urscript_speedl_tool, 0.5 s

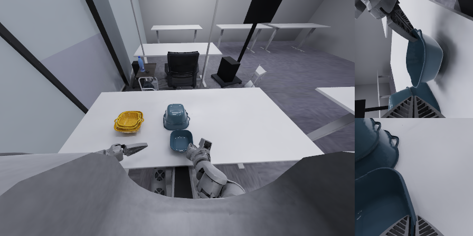R 89 608 268, -4 73 68, 90 32 -29, 5. L -186 530 235, 82 30 48, -26 95 -16, 0. Base. Head 0 51. Camera 672, -1 77 63, 100 1 0

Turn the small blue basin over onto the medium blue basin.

speedl(in_tool([-0.004, 0.001, 0.006, -0.02, 0.01, 0.01]), a=5) # right
rq_move(186) # right
speedl(in_tool([0.000, 0.000, 0.000, 0.00, 0.00, 0.00]), a=5) # left
rq_move(255) # left
set_base([0.000, 0.000, 0.000])
set_head([0.00, 0.00])
